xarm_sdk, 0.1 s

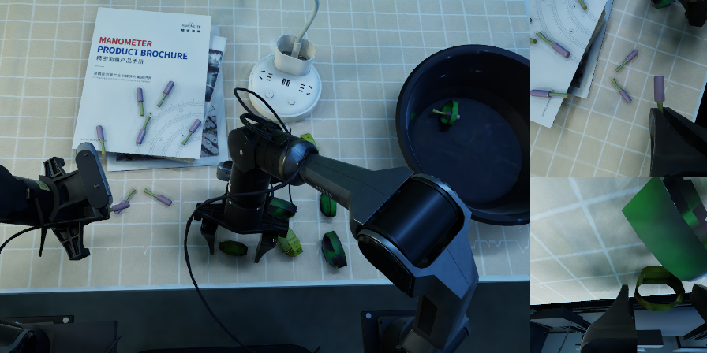R 147 -25 29, -49 10 -87, -19 -98 -1, 66. L 189 181 104, 14 -39 -91, -94 -34 0, 5. Camera 5 -1 851, 31 -8 -95, -1 -100 9
right.set_servo_cartesian([147.2, -24.6, 28.6, -179.4, 29.9, -10.7])
right.set_gripper_position(566)
left.set_servo_cartesian([188.7, 181.3, 104.2, 179.7, -24.4, -69.8])
left.set_gripper_position(46)

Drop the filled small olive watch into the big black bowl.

right.set_servo_cartesian([148.8, -20.7, 24.3, -178.7, 30.1, -11.0])
right.set_gripper_position(553)
left.set_servo_cartesian([188.5, 181.4, 104.0, 179.8, -24.4, -69.8])
left.set_gripper_position(0)
